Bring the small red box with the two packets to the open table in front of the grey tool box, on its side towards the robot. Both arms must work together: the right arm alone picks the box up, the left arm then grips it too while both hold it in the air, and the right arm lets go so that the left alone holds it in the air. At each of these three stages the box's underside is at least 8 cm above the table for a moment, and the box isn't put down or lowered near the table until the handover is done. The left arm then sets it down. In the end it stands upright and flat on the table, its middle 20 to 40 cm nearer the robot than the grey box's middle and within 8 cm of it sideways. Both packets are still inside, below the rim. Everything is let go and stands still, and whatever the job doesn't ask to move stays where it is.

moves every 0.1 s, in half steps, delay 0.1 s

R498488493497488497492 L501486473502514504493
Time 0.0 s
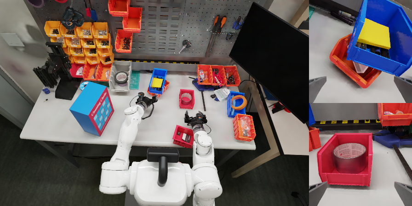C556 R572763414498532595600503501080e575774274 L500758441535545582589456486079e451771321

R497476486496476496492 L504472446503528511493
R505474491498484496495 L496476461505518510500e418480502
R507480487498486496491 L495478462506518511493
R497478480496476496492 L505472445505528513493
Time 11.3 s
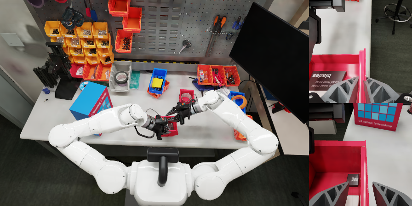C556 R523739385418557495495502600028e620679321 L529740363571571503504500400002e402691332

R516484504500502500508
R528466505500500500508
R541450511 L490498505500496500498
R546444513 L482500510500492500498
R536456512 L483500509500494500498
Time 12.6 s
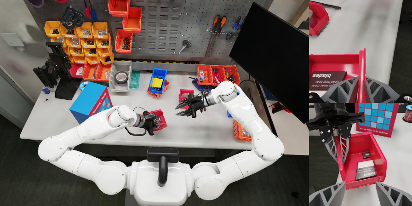C556 R537721386418557494495502600035e621677316 L511740375567571523531501405002e394695317

R504502504 L456504527500476500498
R504502504 L457504523500478500498
R502500504 L447506530500472500498
L456504527500478500498
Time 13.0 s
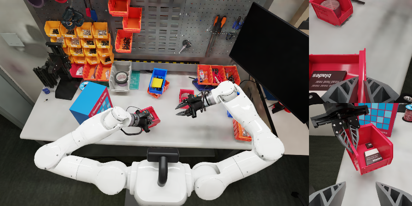C556 R537721386418557495495502600035e621677316 L500741382561571536550501413002e392698310

L458506524500478500498
L449510534500472500498
L460510525499478499498
L458512524499478499498
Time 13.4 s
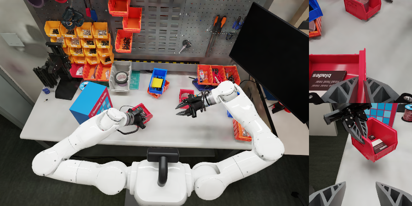C556 R537721386418557495495502600035e621677316 L491742388554571546564502423002e390701305

Re496490499 L449516531500472500498
Re497488497 L460512525500478500498
L461518524497478500498
L451522531499472499498
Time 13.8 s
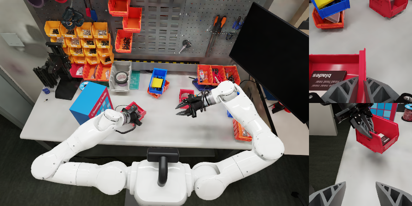C556 R537721387418557495496502600035e621676316 L481744395544571555577502436002e390702302

L460520525499478499498
L462528522499478499498
L454536531500472500498
L464534521497478500498
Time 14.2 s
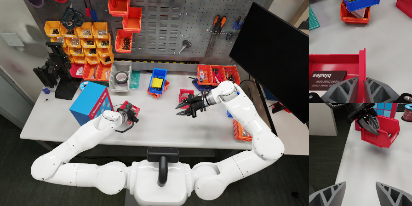C556 R537721387418557495495502600035e621676315 L471749402533570564588503452002e390703302

L471540516497478500498
L468546519500474500498
L475548509497480500498
L487546502497492500498
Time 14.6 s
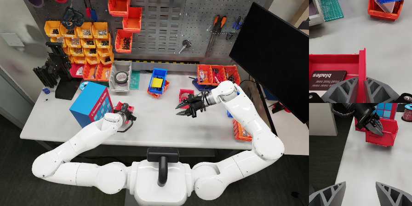C556 R537721387418557495495502600035e621676315 L465756406522570568594503467002e390703303

L493540502
L493538499
L492532500
L492526500
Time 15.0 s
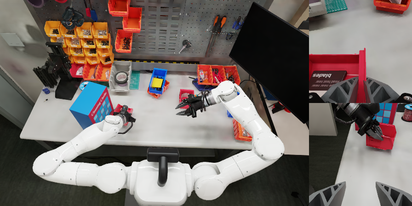C556 R537721387418557495495502600035e621676315 L463762407521570568594503467002e390704303

L494522500
L496518499
L496518499
L494518500
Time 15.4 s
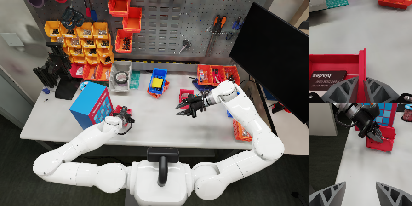C556 R537721387418557495495502600035e621676315 L462766407521570568594503467002e390704303

L494518500
Re497490497 L499512499
Re497490497 L500506497
hold
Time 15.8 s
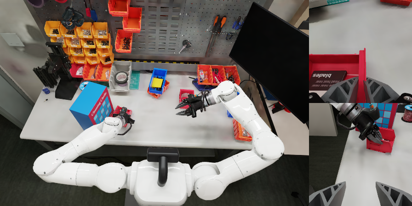C556 R537721387418557495495502600035e620675315 L461768407521570568595503467002e390705302

hold
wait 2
L501502499499498499527
L501502499499498499527
L503500500500500500519
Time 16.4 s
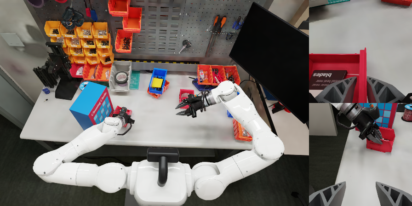C556 R537721387418557495495502600035e620675315 L461768407521571568595502469025e390705303

hold
hold
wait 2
L498480493500500500508
L497460486500500500508
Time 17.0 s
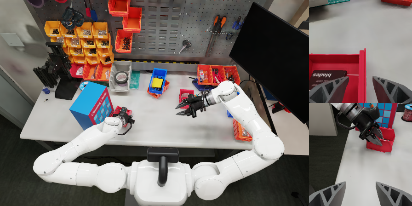C556 R537721387418557495495502600035e620675315 L461767406521571567595502468031e390705301

L492432482
L492418479
L492412482
L491414483
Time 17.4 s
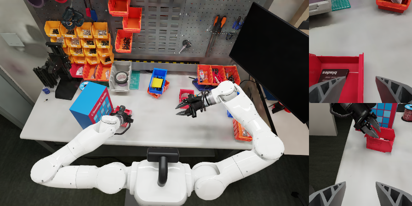C556 R537721387418557495495502600035e620675315 L460753401521572567595502468035e389705297

L494448492
L497478503
hold
hold
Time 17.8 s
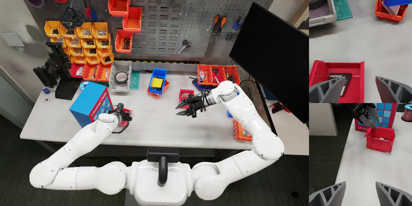C556 R537721387418557495495502600035e620675315 L459747400521570568595502469035e389706295

hold
hold
hold
hold
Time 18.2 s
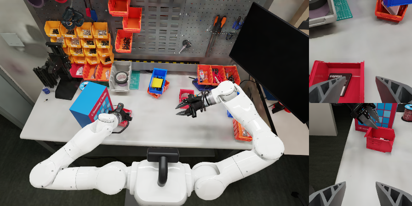C556 R537721387418557495495502600035e620675315 L459747400521570568595502468035e389706295

hold
hold
hold
hold
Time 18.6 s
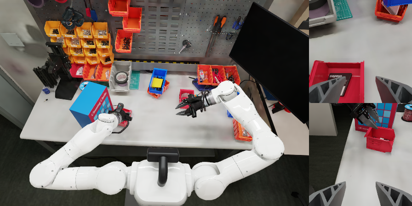C556 R537721387418557495495502600035e620675315 L459747400521570568595502468035e389706295

hold
hold
hold
hold
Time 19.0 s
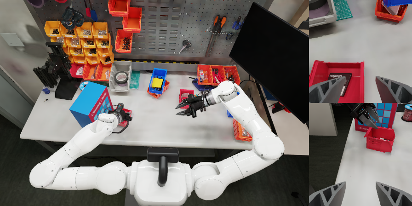C556 R537721387418557495495502600035e620675315 L459747400521570568595502468035e389706295

done
